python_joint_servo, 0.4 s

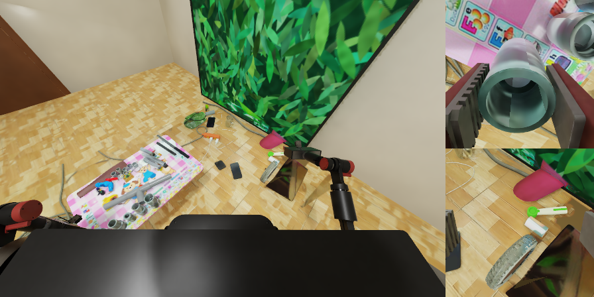R joints 113 -77 -86 -80 15 55 -7, 617 -405 159, 76 -2 -64, -1 -100 2, 70. L joints -62 -72 58 -129 -31 108 25, 192 592 111, 1 -1 -100, -23 -97 1, 31. Torso joints 247. Base. Camera 108 0 811, 61 -1 -79, 0 -100 1
right.servo_j([1.980, -1.345, -1.494, -1.395, 0.265, 0.956, -0.129])
right.gripper.move(0.070)
left.servo_j([-1.077, -1.263, 1.021, -2.245, -0.536, 1.888, 0.440])
left.gripper.move(0.031)
torso.move(0.247)
base.move(0.000, 0.000, 0.000)

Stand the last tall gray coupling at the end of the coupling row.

left.servo_j([-0.998, -1.318, 1.013, -2.358, -0.516, 1.910, 0.403])
left.gripper.move(0.019)
